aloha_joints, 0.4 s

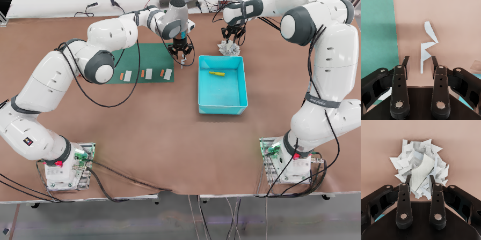R joints 14 41 3 -92 -2 133 19, 667 -334 65, -1 0 -100, -1 -100 0, 34. L joints -40 64 -8 -52 7 118 -47, 571 -34 51, 2 -3 -100, 0 -100 3, 36. Camera -305 -22 1028, 43 0 -90, -3 -100 -2
[-0.692, 1.122, -0.137, -0.910, 0.128, 2.058, -0.816, 0.41, 0.243, 0.708, 0.044, -1.602, -0.039, 2.319, 0.326, 0.39]

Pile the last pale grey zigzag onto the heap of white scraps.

[-0.516, 0.682, -0.171, -1.482, 0.102, 2.153, -0.705, 0.41, 0.434, 0.683, 0.057, -1.568, -0.060, 2.257, 0.548, 0.39]
